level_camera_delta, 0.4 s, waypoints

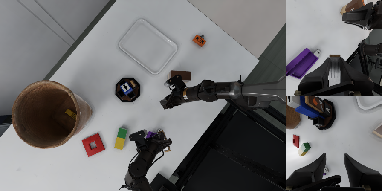R 104 838 42, -55 83 -10, 70 52 49, 44. L 70 795 -113, 44 78 45, 74 -60 31, 26. Camera 938, 0 100 7, 100 0 0

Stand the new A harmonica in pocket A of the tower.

R489463518534479523500 L501458515499471473474
